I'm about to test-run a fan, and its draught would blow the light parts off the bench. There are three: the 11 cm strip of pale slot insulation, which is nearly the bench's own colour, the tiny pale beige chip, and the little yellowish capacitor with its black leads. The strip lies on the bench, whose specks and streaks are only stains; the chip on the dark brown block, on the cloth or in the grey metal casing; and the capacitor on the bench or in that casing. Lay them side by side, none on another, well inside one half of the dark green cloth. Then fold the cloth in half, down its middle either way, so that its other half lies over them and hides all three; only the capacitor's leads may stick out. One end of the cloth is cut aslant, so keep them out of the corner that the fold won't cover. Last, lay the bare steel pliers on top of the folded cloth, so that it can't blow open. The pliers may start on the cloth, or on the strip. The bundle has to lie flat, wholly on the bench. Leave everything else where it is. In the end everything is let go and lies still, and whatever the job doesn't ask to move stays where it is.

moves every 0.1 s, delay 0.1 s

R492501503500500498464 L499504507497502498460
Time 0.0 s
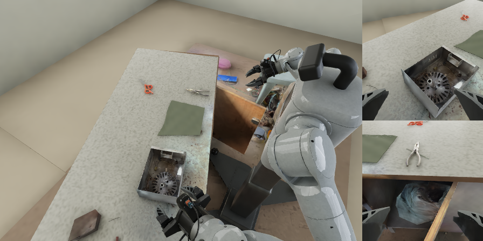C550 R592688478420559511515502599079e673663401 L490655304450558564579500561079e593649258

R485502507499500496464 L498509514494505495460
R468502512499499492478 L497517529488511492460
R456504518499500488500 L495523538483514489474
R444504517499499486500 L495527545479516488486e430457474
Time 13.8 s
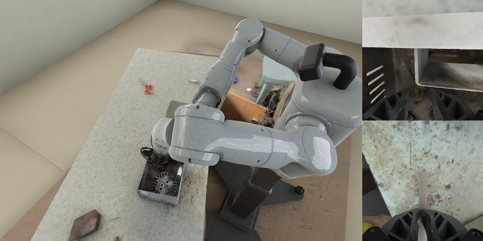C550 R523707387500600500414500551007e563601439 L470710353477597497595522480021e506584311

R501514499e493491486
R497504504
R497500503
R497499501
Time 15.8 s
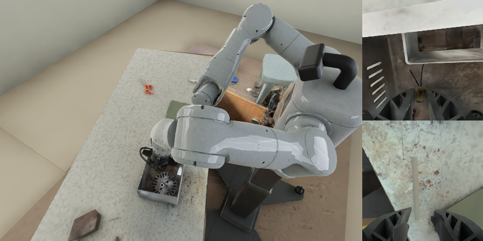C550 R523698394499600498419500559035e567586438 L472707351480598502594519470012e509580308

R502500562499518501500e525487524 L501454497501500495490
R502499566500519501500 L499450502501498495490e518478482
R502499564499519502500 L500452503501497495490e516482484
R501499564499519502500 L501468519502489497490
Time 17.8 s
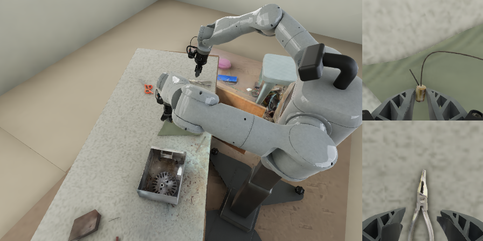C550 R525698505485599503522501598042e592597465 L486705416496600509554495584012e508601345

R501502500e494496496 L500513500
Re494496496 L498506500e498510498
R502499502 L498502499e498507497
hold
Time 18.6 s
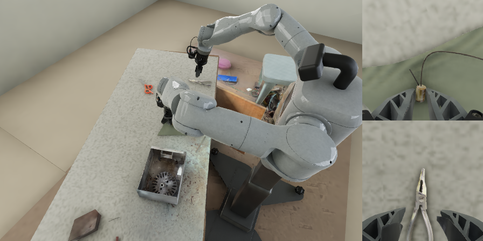C550 R526698505485599503522500598042e591596464 L486709417496600509554495584011e508605345

hold
hold
hold
L500500500500500500514
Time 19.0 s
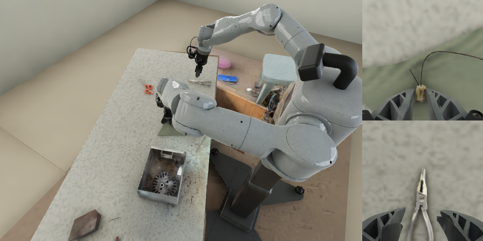C550 R526698505485599503521500598042e591596464 L486709417496600508553495584011e508605345

L500500500500500500512
L500490500500500500509
L500480500
L503469500500504500500
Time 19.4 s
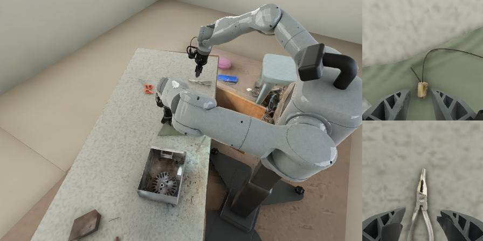C550 R526698505485599503521500598042e591596464 L486707416496600508553495585022e507604344

L507465498500508500500
L517476494500518500500e496486484
L526490489499526499500e496491484
L535499486498530498500
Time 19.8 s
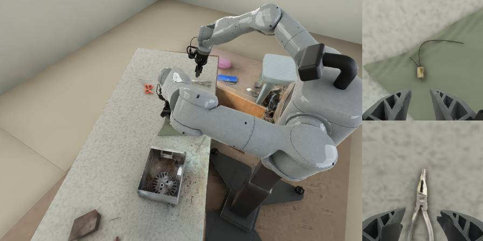C550 R526698505485599503521500598042e591596464 L490697414497600508568496573022e507597340

L534499485498532500500
L536500485498533499500
L537500485498533499500e502485496
L537500485498533499500e504483499
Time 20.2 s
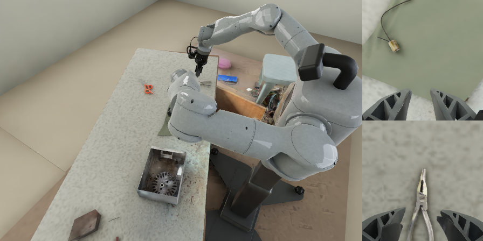C550 R526698505485599503521500598042e591596464 L503697408501600506594497535022e505596334

L533499481497533501500
L534500482497532501500
L536500484498532500500e503489500
L536501484498531500500e507481506
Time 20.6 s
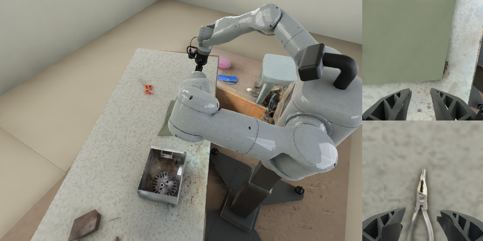C550 R526698505485599503521500598042e591596464 L516697402501600502599499487022e506592333

L530500483498530502500
L523500487499522501500
L517500492499514500500e512479511
L508500496499507500500e511482511
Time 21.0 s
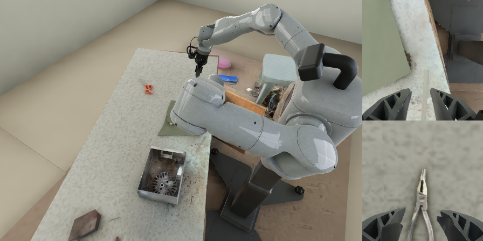C550 R526698505485599503521500598042e591596464 L527697397500600501588500453022e508586334

L500500497499503501500
L499501498
hold
hold
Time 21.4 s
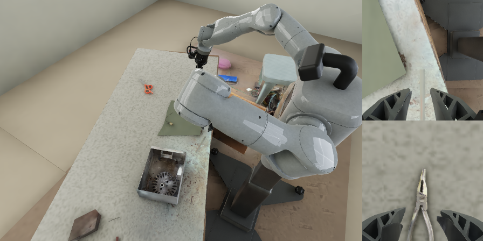C550 R526698505485599503521500598042e591596464 L528697396500600500586500449022e510582337

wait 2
L500514499
L500527499
L501535497e503512520
L501535498499499500500e505510522
L498524497
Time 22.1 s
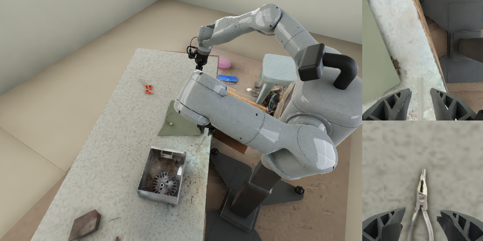C550 R526698505485599503521500598042e591596464 L529707396500600501586500449022e510586341

L499514498
L500506500e504498507
L500503501e504496506
hold
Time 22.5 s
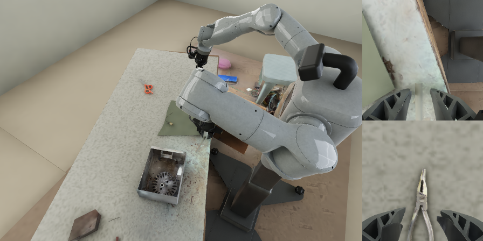C550 R526698505485599503521500598043e591596464 L529712395500600500586500449022e511588345

hold
hold
hold
L499501500500500500477
L499501500500500500477
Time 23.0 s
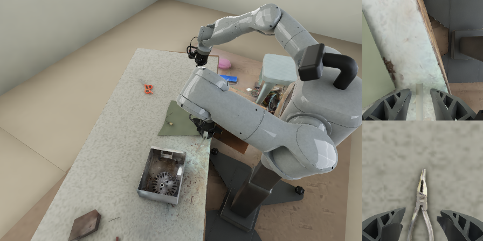C550 R526698505485599503521500598043e591596464 L528712395500600500586500449016e512587346

L501501499500500500490
L502501499500500500493e503496503
L501489499500499500493e505487500
L500478499500500500493
